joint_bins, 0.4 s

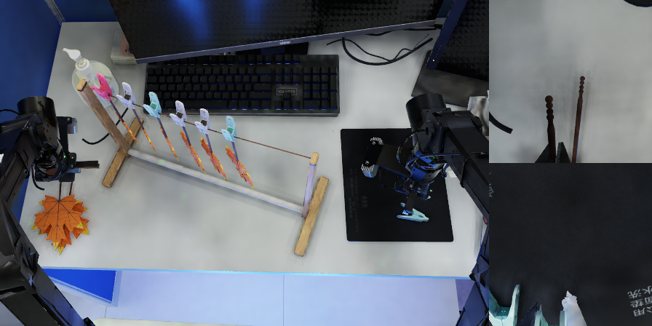R joints 6 108 77 -55 -1 -66, 354 -267 45, 0 1 -100, 95 -32 0, 16. L joints 17 108 74 -45 -11 13, 357 440 40, 8 22 -97, 9 -97 -22, 2. Camera 7 -19 987, 38 8 -92, 5 -100 -6

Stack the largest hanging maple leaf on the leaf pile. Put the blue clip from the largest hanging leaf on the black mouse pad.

128 131 125 133 130 130 0 127 136 128 132 125 126 0
